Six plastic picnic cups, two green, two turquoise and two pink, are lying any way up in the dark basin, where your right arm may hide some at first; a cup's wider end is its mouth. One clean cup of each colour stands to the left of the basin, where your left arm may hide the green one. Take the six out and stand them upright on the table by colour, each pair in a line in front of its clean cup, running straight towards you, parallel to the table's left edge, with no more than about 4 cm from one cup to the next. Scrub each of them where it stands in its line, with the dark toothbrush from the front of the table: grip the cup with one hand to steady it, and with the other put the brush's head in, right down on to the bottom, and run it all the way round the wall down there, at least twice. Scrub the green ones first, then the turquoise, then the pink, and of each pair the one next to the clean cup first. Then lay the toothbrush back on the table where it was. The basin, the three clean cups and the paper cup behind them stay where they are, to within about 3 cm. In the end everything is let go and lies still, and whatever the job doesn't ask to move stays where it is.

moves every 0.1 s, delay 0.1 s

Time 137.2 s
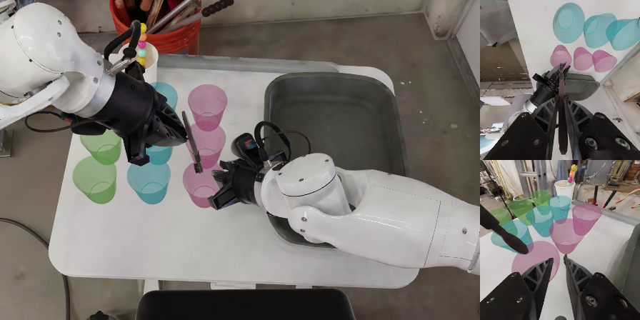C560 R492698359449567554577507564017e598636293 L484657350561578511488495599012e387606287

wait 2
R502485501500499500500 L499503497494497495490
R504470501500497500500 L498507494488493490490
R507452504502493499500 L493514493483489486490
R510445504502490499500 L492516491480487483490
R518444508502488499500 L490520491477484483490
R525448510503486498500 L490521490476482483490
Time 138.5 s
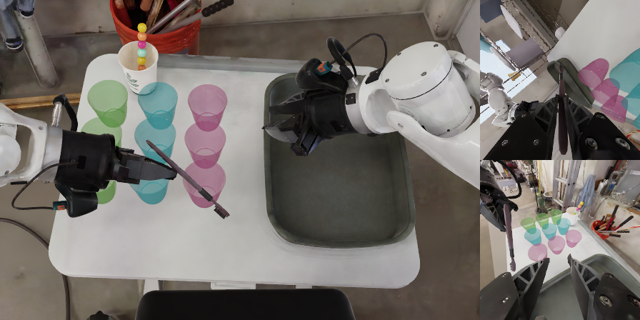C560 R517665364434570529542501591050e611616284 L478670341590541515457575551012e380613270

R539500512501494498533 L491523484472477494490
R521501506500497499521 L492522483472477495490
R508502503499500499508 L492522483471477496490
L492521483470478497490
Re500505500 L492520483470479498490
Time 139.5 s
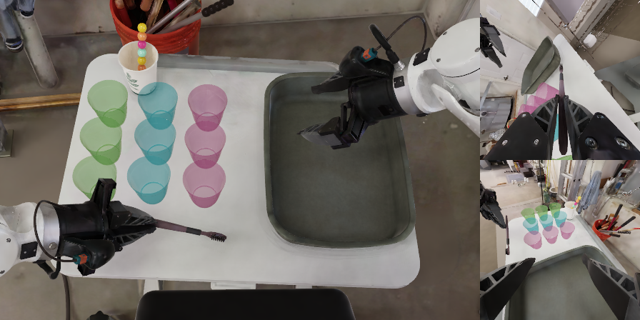C560 R527665367434571526537500593083e612614282 L468691328572562530476563426012e377610258

L495520492477487499490
L496523499484491499490
L497526504490494500490
L499527506494497501490
L499526508
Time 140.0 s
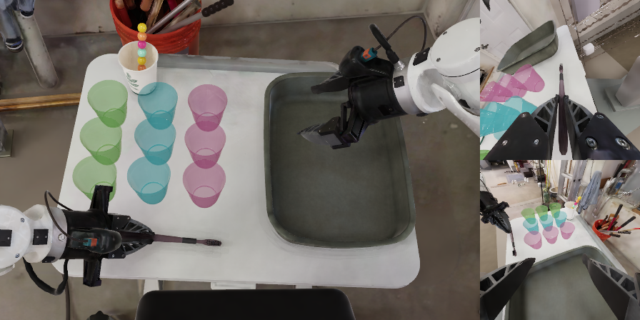C560 R527665367434571526537500593083e612614282 L467702328569569524490541410012e378614262

L499522508e504517509
L499519506e504515506
L499515502
L499511501
L500506500500501500514
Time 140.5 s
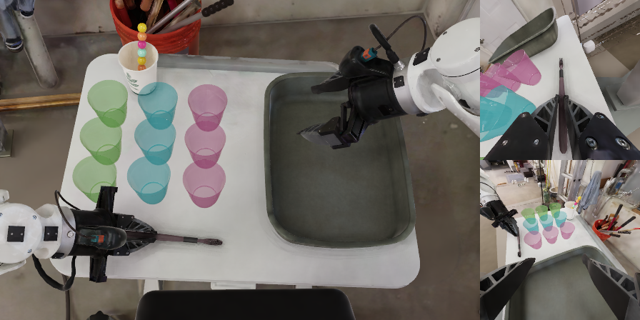C560 R527665367434571526537500593083e612615282 L466709332569569524490541409012e380619266

L500503499500501500508
L500502498499500500505
L500502498
L500502498
L500502498
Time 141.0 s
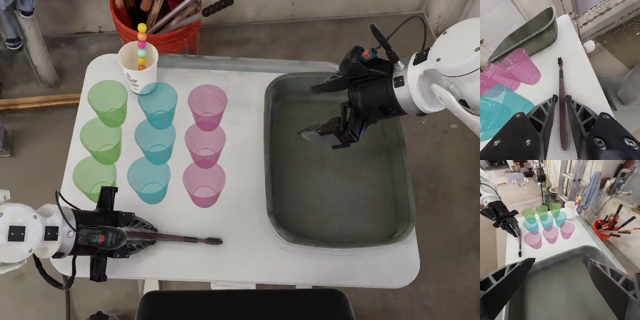C560 R527665367434571526537500593083e612615282 L466709332569569523490541409020e380619267

L500502498
hold
hold
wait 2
L499486494
L499472488
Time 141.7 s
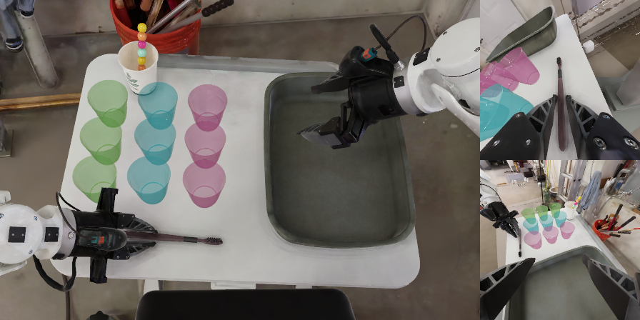C560 R527665367434571526537500593083e612615282 L466709330568569522489540409020e380617264

L494458488
L489451489
L481450496502500500540
L477452500502500500540
L476461505502500500526
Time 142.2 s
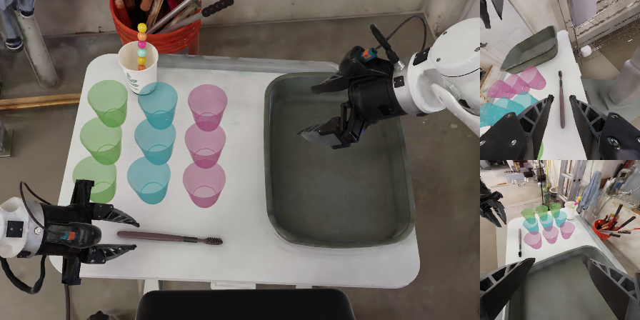C560 R527665367434571526537500593083e612615282 L459687325569569522489539409053e377607253

L478469507502500500507
L487483505
L495493504
L500498501
L500498501
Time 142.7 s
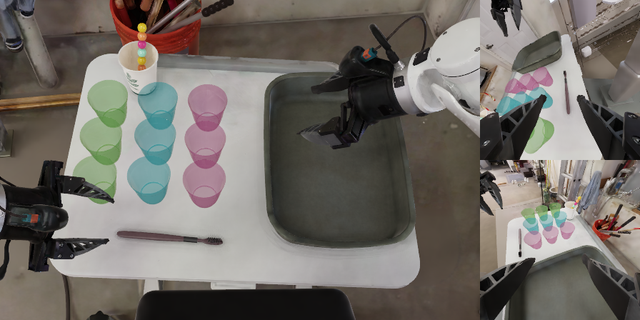C560 R527665367434571526537500593083e612615282 L453680326569569523489540409059e377602247

L501498501
L501498501
hold
hold
hold
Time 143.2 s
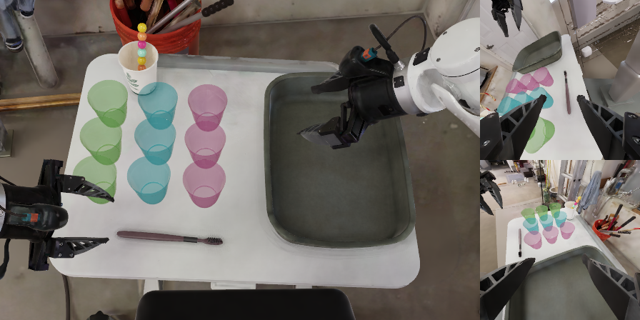C560 R527665367434571526537500593083e612615282 L453679326569569523489541409059e377602247

hold
hold
hold
hold
hold
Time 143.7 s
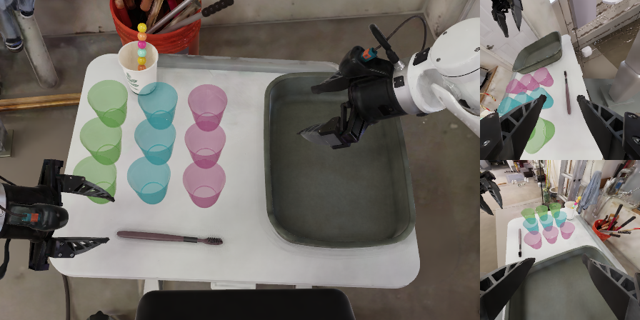C560 R527665367434571526537500593083e612615282 L453679326569569523489541409059e377602247

done
